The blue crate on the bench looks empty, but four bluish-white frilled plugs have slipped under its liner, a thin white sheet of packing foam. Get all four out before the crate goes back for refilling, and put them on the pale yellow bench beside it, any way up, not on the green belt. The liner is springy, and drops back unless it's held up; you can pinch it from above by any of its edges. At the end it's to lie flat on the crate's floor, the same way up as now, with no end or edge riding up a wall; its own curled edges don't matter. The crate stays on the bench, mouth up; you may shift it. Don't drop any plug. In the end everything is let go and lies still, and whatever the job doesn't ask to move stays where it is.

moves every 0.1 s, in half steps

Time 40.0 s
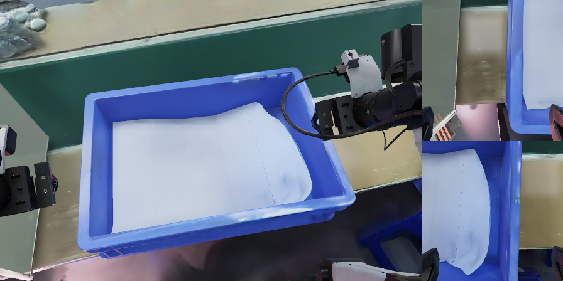C559 R562620336488587549597500524098 L420622300489588546598501522099

R477508500498500501460
R452518500495500505460
R432528500490500508460
R427530503490504508467
R426530505490508508479
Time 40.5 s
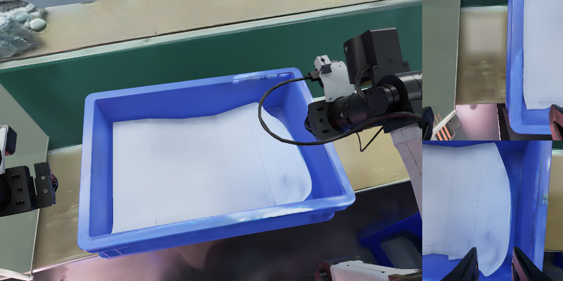C559 R550625335483589543596504529029 L420622300489588546598501522099

R426532505490510508495
R428532506490510508500
R426532505489510510500
R426532505489510510500
R425532503489510510500
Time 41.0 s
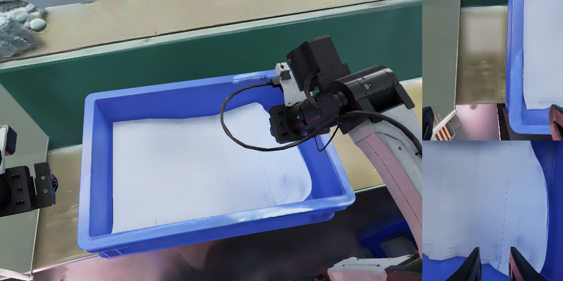C559 R534631335479591536595511528026 L420622300489588545598501522099

R425532503490510508500
R423532502490508508500
R422532504488508507500
R422532504488508507500
R420528505489508510500
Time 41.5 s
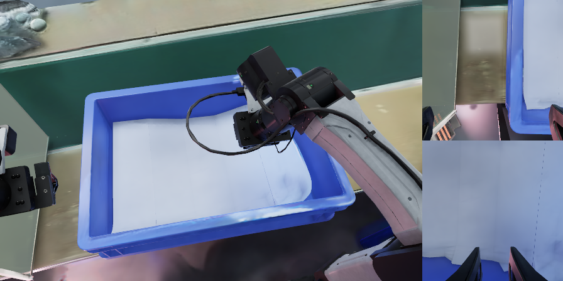C559 R518639334476593528595517525026 L420622300489588545598501522099

R417520507493506512500
R414514506494506513500
R412512505494504515500
R408512504492504514500
R408514504490504514500
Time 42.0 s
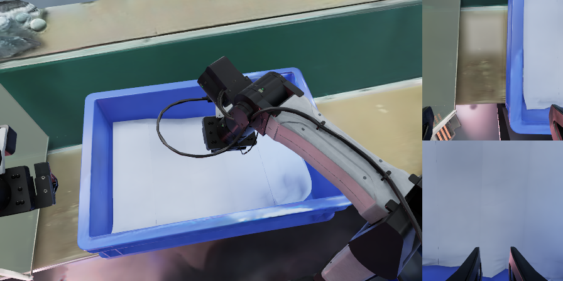C559 R502646335473594522595522523026 L420622300489588545598501522099

R406514504490504516500
R406514502491502516500
R406514502491502516500
R407514500490502516500
R407516500490502516500
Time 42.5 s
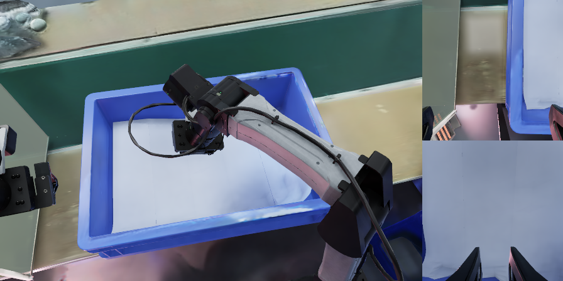C559 R487652335468593516594528521026 L420622300489588545598501522099

R405516499488502515500
R405516499488502515500
R403518499488502515500
R405520497488502515500
R406522495487500517500
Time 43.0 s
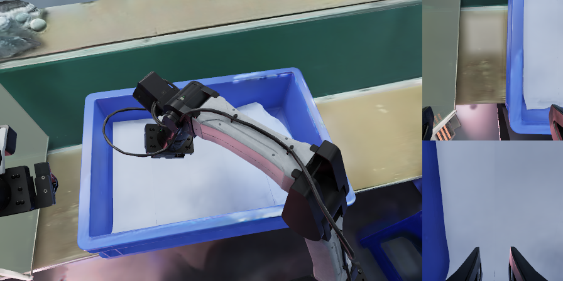C559 R470659335463593509592535518026 L420622300489588545598501522099

R406522494490500514500
R406524494493500511500
R411524493498500508500
R423522492498502506500
R439516496
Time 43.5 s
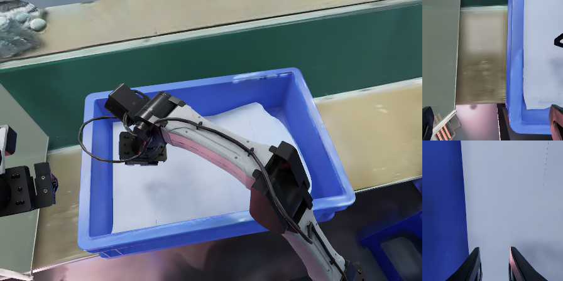C559 R452666333460591504590539516026 L420622300489588545598501522099

R458506501
R467506501
R469506500
R468508497
R470510496
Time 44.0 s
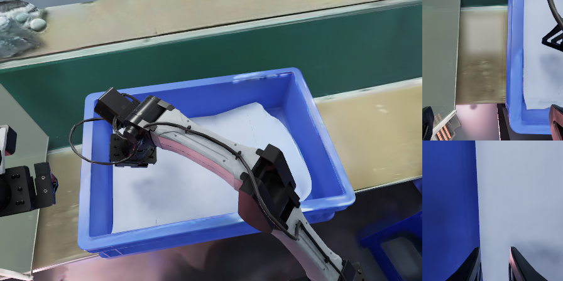C559 R447668333458591504590541516026 L420622300489588545598501522099

R474510497
R478508498
R478508498
R478508498
R482506499
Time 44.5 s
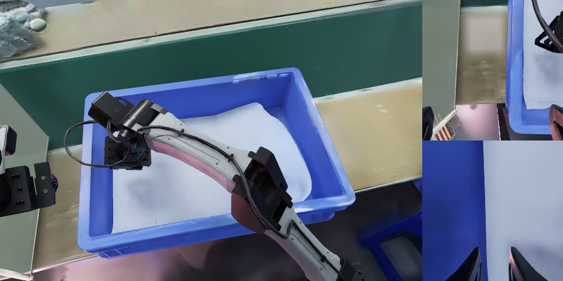C559 R444670333458591504590541515026 L420622300489588545598501522099

R487504501
R491502502
R491500502
R491500502
R494500500
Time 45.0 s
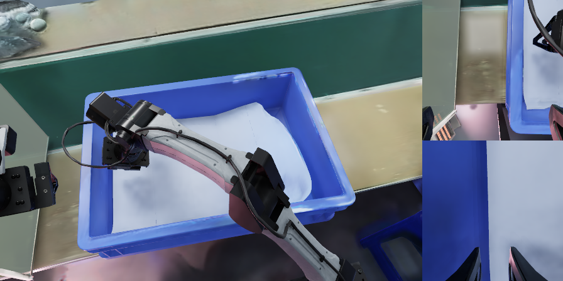C559 R442670333458590505590541515026 L420622300489588545598501522099

hold
hold
hold
hold
R491518502
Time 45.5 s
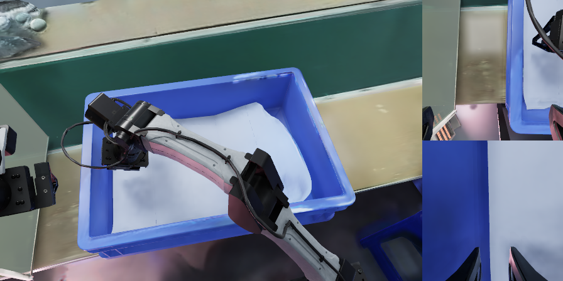C559 R442671333458591505590541515026 L420622300489588545598501522099

R485534502
R481544501
R487532501
R490526499
R491526502
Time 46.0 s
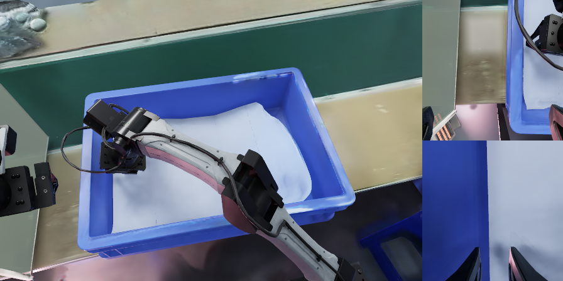C559 R440676333458591505590541515026 L420622300489588545598501522099

R489528503
R491526502
R491522502
R489518501
R491520502
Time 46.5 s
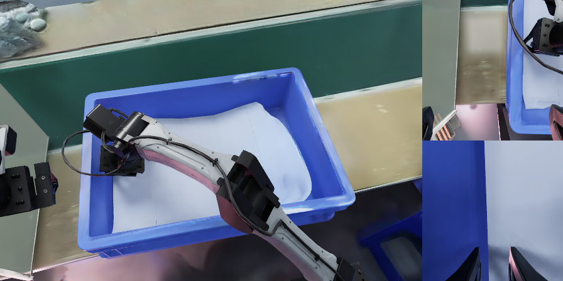C559 R438681333459591505590540515026 L420622300489588545598501522099

R491518502
R491510502
R494510500
R496510501
R496510499
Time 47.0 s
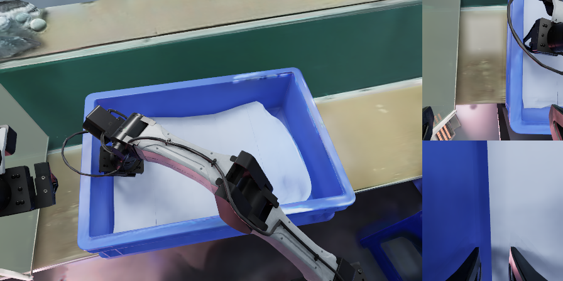C559 R438681333458591505590541515026 L420622300489588545598501522099

R496510499
R496510499
R498510499
R501510498
R502510499
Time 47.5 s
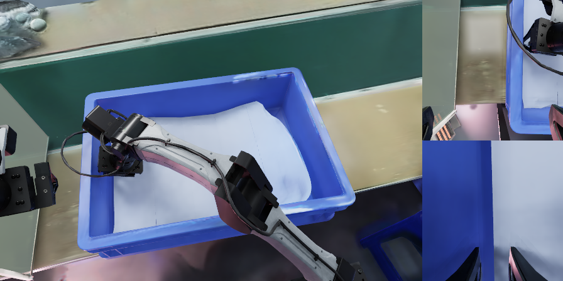C559 R437681334457590506590542516026 L420622300489588545598501522099

R502510499
R505510497
R505510497
R505510497
R505510497499502498474
R505508497499502498474
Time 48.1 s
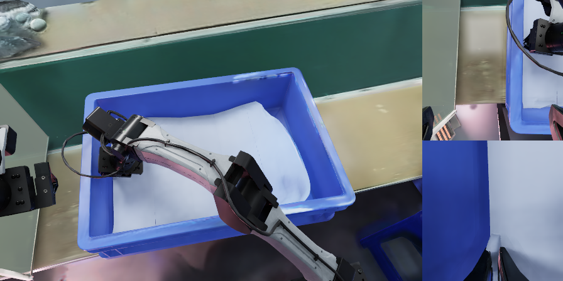C559 R437682334457590506590541515009 L420622300489588545598501522099

R502502499498500499492
R502500499498500499492
R502500499498500499492
R512480501497500510492 L504502507500500500464
R521458506496500522492 L510502515500502500464
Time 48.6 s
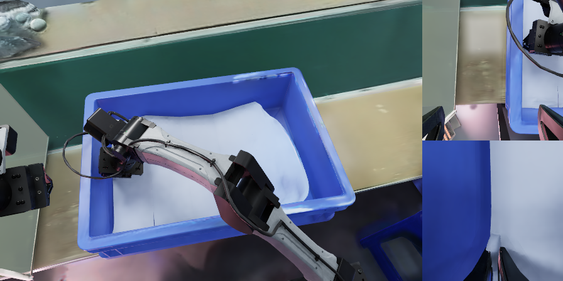C559 R436683333456590506589543516009 L420622300489588545598501522080

R535428507493500533492 L515504521500502500483
R543400509491500543492 L514504525
R536406514493500533492 L506500518
R535394516494500531492 L504500516
R532378513495500536492 L504500518
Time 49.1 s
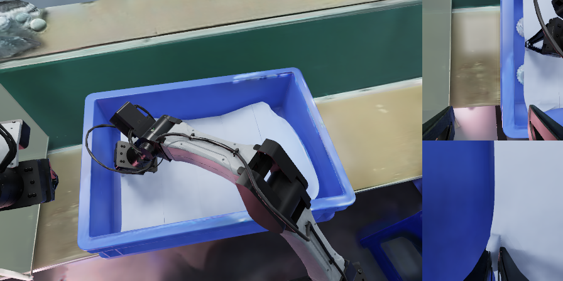C559 R443677334441581501580558513009 L424623304491589545598500519063

R532374513496500536492 L504498518
R541364517499500535492 L504500518
R547366517499500535492 L505498520504498501500
R554366516499500535492 L507498520
R538386512500500529492 L502498515
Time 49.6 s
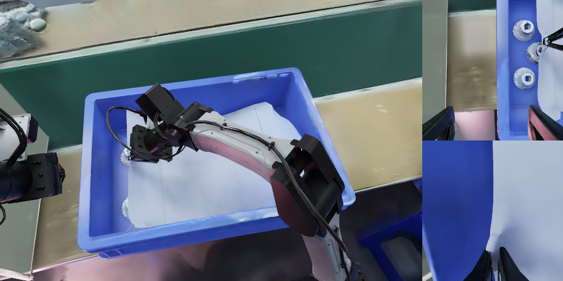C559 R451665336431572500572569510009 L426624306492589546598500518063

R543390509501500527492 L504498516
R549390509501498527492 L505498520
R549392509501498527492 L505498520
R556388509500498529492 L506496522
R562390506500498529492 L508496525506498502500
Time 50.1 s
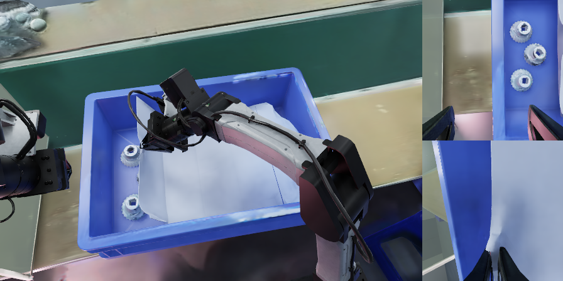C559 R461654339423564499564576507009 L428625309492589545598500518063

R570390508502498532492 L509496527
R572390509502498532492 L511496528
R549408503502498525492 L507496519
R545412502502498523492 L505496520
R544414497504496522492 L503492519505498503500
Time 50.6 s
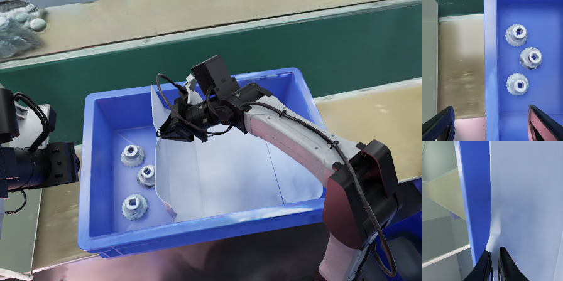C559 R472646342417556498556583505009 L431626313493589545599499517063

R548412498504496522492 L505490520
R536418495506496518492 L502490515
R531424492506496518492 L500488515
R531426494507496519492 L500488516506498502500
R533426494507496519492 L500486516506498502500
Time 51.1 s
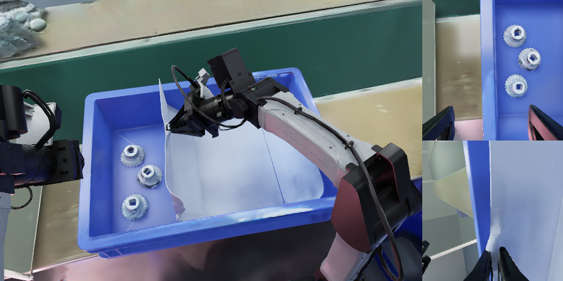C559 R477642343415552497552585503009 L432627314493589545599500516063

R531426494508496517492 L500486516506498502500
R527430491508496515492 L502482517508498502500
R527430493508498515492 L502480517508498502500
R527428493508498517492 L500478516510498503500
R527430493508498517492 L500480516510498503500
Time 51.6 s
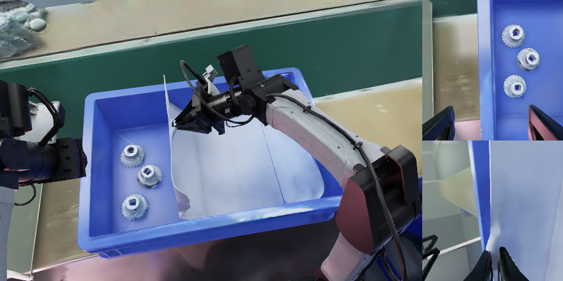C559 R480639344413549497549587502009 L432628316493590544599499516063

R521434491508498515492 L498480514510498503500
R517438490509496513492 L499480510508498502500
R513442489510496511492 L497482510507496504500
R513442491510498511492 L497480510507496504500
R512440493509498513492 L497482510508498502500
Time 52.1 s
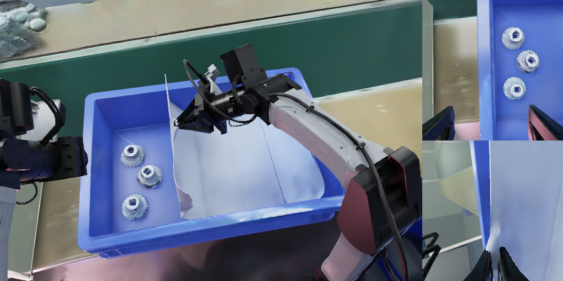C559 R481639344413549497549587502009 L433627316493589545599500516063

R512440493509498513492 L496482507506498502500
R510448492508498510492 L497488503
R505462495507498506492 L498494501
R501478498
R499486504
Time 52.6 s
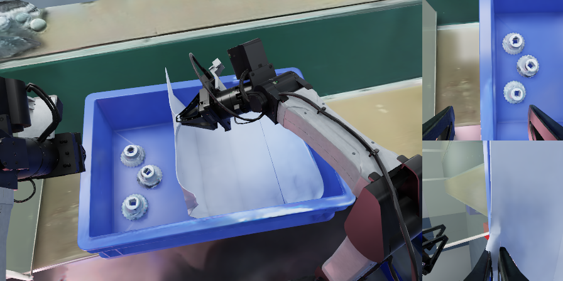C559 R483633343411545497545589505009 L432625317492588547599500517063

R497490503
R499492504
R499496504
R499496504
hold
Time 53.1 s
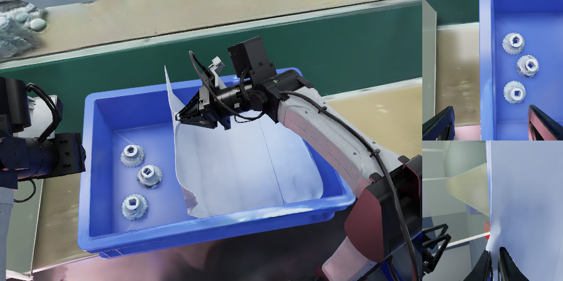C559 R483631343411545497545589505009 L432625317492588547599500517063

hold
hold
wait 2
L514522495496500501500
L529544491489500501500
L539568486483498502500
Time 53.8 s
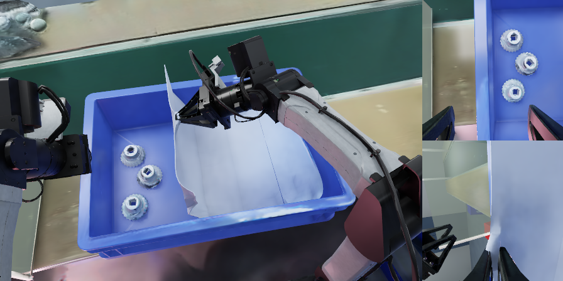C559 R483631343411545497544589506009 L434627318492589546599501516063

L541576480482496504500
L537574477484494504500
L536570474484494504500
L534566474484494504500
L533568476486494505500
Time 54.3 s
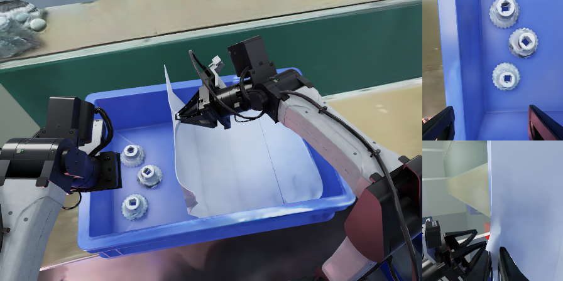C559 R483631343411545497544589506009 L445644315491594532599505515063

L530574481484494504500
L526580482482492506500
L520586487484494504500
L517594490484494504500
L507568488489496503500
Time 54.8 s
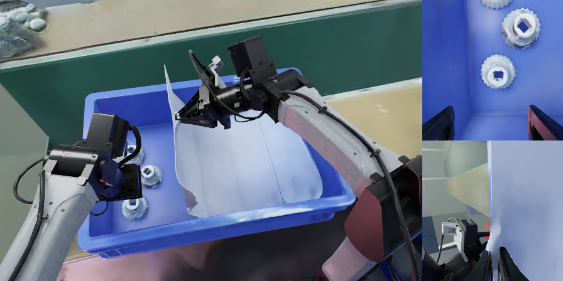C559 R483631343411545497544589506009 L450658313489596524598508516063

L503562490491496502500
L502560494
L502564492495498503500
L499552487493498502500
L497544489493500502500
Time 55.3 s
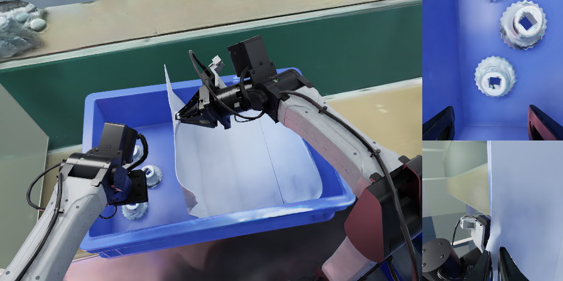C559 R483631343411545497544589506009 L451667315488596524598508517063

L496540493
L494542492493500502500
L495540488493500502500
L495538488493500502500
L495536488495500503500
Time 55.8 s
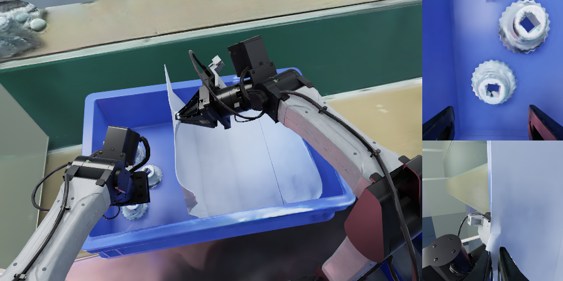C559 R483631343411545498544589506009 L451671316488596524598508517063

L494536490493500502500
L493536488493500502500
L495530488493500502500
L493524486493500502500
L493520486
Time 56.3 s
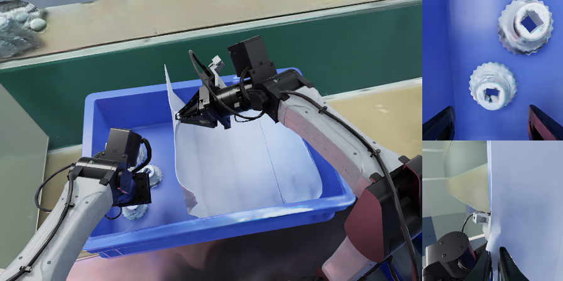C559 R483631343411545498545589506009 L451674316488596524598508517063

L493518486
L493518486
L493518486
L494514490
L495508495
L497504497
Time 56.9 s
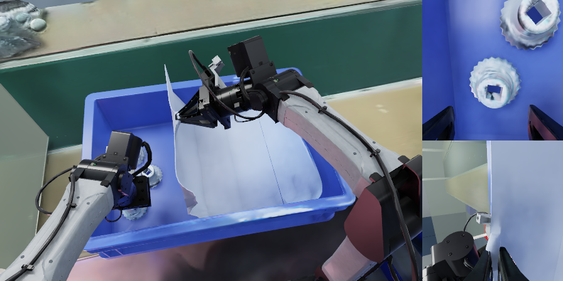C559 R483631343411545498545589506009 L451676314488597522598509517063

L496502499
L498502499
hold
hold
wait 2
L502518501
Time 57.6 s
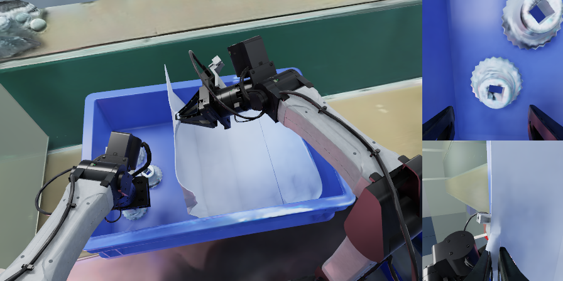C559 R483631343411545498545589506009 L450676315487597522598509517063

L502534501
L501542496
L502528494
L501520498
L499516504
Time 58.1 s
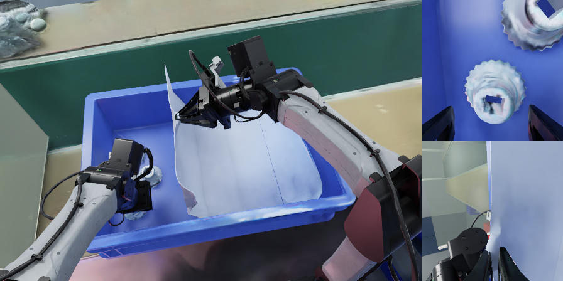C559 R483631343411545498545589506009 L450682315487597522598509517063

L499520504
L498520501
L498518501
L498516501
L499516502
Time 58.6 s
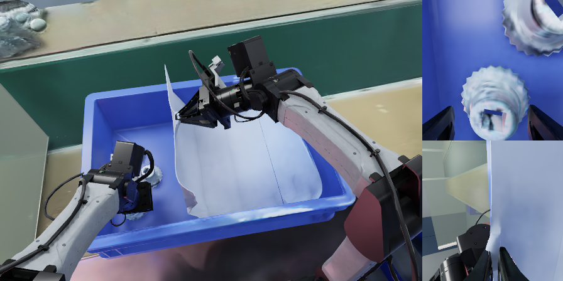C559 R483631343411545498545589506009 L450686315487597522598509517063

L500512500500502500495
L500508500500502500495
L501502498500500500492
L500500500500500500492
L500500500500500500492
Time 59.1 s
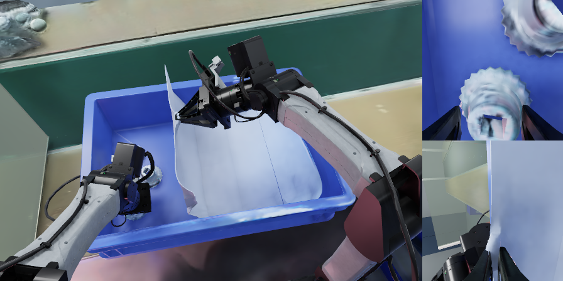C559 R483631343411545498545589506009 L450688316487597522598509516051

L500500500500500500492
L500500500500500500492
L500500500500500500492
L500500500500500500492
L500500500500500500492
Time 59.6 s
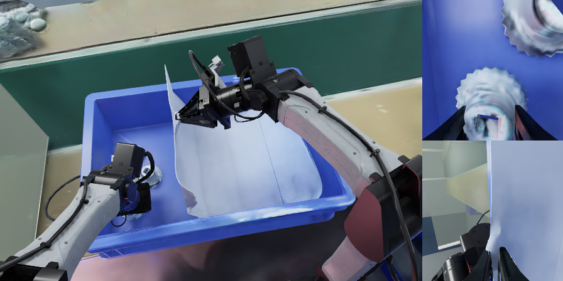C559 R483631343411545498545589506009 L450688316487597522598509516040

L500500500500500500492
L500500500500500500495
L503466497500500500506
L506432493
L509386496
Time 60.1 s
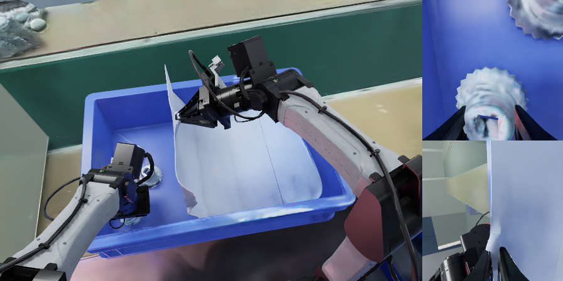C559 R483631343411545498545589506009 L449685311486598514598511516040

L517344515515500498500
L517324523521500497500
L515326514519498497500
L493342502518498496500
L472354497518498496500
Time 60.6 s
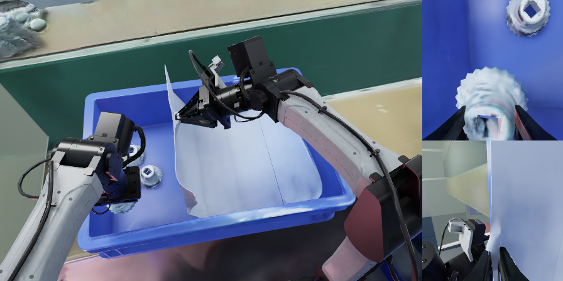C559 R483631343411545498545589506009 L450659311486598516598511516040

L453386491516500494500
L441412488515502492500
L439440481511506490500
L439454481511508489500
L441462482511510489500
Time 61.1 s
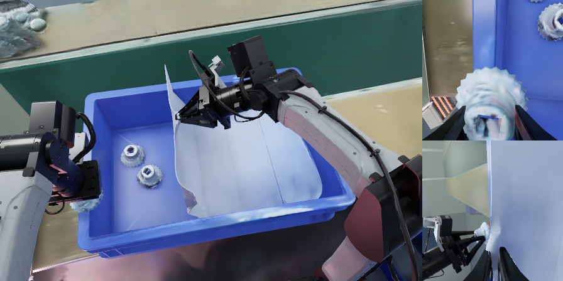C559 R483631343411545498545589506009 L433647308487598518597509522040

L441464482511512489500
L443474483511514490500
L442478484513514491500
L447494488513514491500
L450508493513514489500
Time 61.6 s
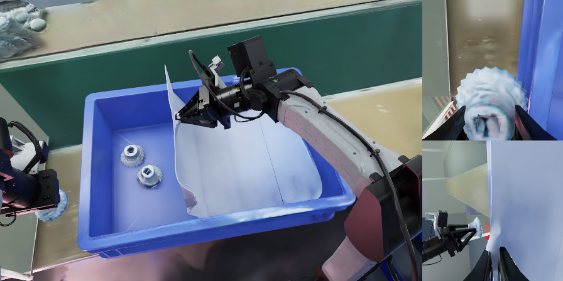C559 R483631343411545498545589506009 L416647303491598519597504522040

L464534495509514490500
L474550497506514491500
L489564503504512493500
L496570507504510493500
L506576508504508493500
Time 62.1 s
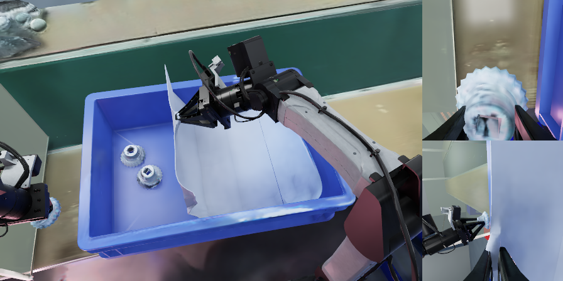C559 R483631343411545498545589506009 L408659303492597522598503519040

L512578509502506492500
L514578510502504492500
L513576512502502492500
L516572510502502492500
L516562509502502492500
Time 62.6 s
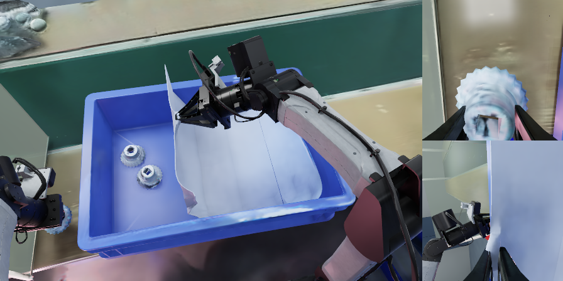C559 R483631343411545498545589506009 L407677304492597522598503518040

L516550509502502492500
L516528509502502492500
L516522510502502492500
L513520512504502493500
L514524510504502493500
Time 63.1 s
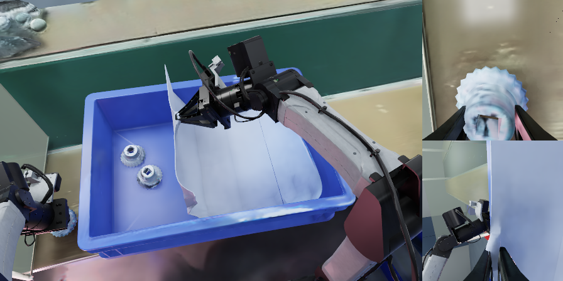C559 R483631343411545498545589506009 L407685304493597522598503518040

L514522508504502493500
L516516510504502493500
L516514510504502493500
L516516510504502493500
L516516510504502493500
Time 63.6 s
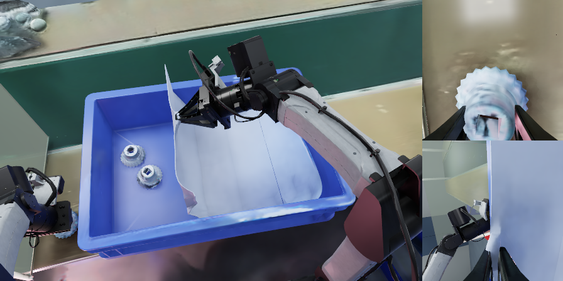C559 R483631343411545498545589506009 L407689304493597522598503518040

L516510509502502492500
L514502508504502493500
L514502510504502493500
L516502510504502493500
L516502510504502493500
L516502509504502493500
L514502508504502493500
L514502508504502493500
L514502508504502493500
L514502508502502494500
L512502507502502494500
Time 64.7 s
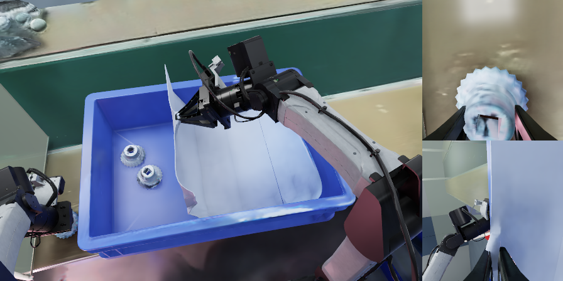C559 R483631343411545498545589506009 L407689304493597522598503519040

L513502506502502494500
L513502506502502494500
L513502506502504494500
L513502506502504494500
L511502505502504494500
L511502505502504494500
L511502505502504494500
L511502505502504494500
L511502505502504494500
L511502505502504494500
L511502505502504494515
L511502505502504494515
L504500501500502500509
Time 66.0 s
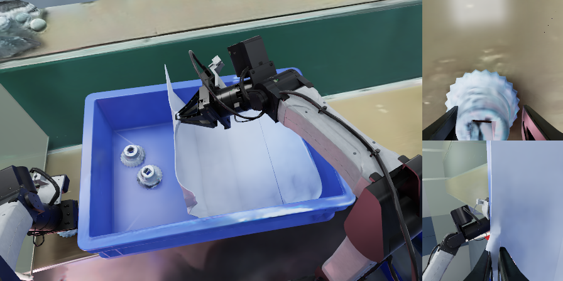C559 R483631343411545498545589506009 L411690306499597524599496517053

L489494495498498506500
L486494492498498508500
L486494492498498508500
L486478492498498508500
L488460493498498508500
L489430495500498508500
L484400506506498510500
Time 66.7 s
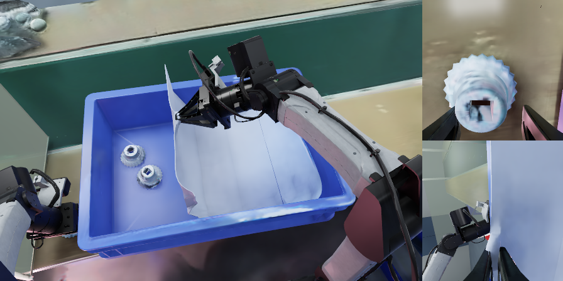C559 R483631343411545498545589506009 L412687302502598519598495517054

L479406517510498511500
L479404517511500511500
L484404506508500510500
L485392502508500510500
L481410509510500511500
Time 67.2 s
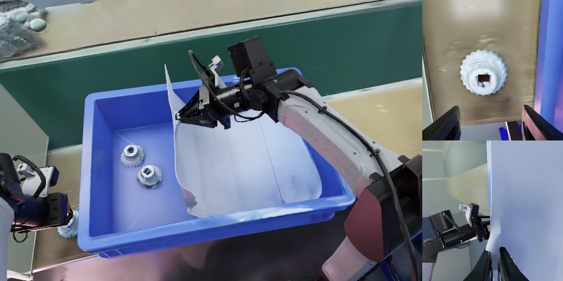C559 R483631343411545498545589506009 L412671303500598521599496517054

L488412513510500511500
L497410510506498508500
L503394511508498508500
L498416514510498511500
L515426523510498509509
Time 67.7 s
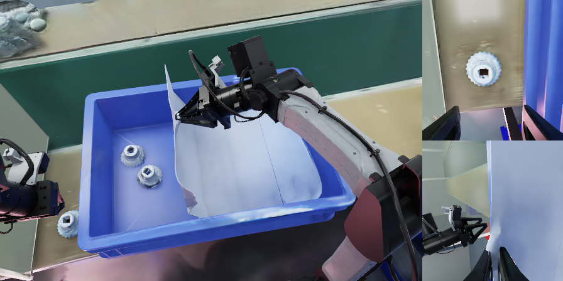C559 R483631343411545498545589506009 L413658304499598522599497515056

L534432526506496508509
L528440526507494506500
L530450533507492506500
L538460535505490505500
L553468543503492505500
